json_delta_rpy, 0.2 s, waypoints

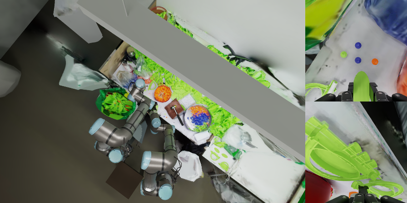R 554 305 22, 47 58 -67, -78 63 0, 0. L 598 423 40, 0 0 -100, 85 52 0, 29. Camera 454 199 1499, 7 5 -100, 57 -82 0

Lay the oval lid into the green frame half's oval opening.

{"right": {"position": {"x": -0.5, "y": -0.1, "z": -0.1}, "rotation": {"roll": -0.4, "pitch": 0.3, "yaw": 0.1}}, "left": {"position": {"x": -49.6, "y": -51.2, "z": 4.1}, "rotation": {"roll": -0.1, "pitch": 0.1, "yaw": -26.5}, "grip": 0.21}}
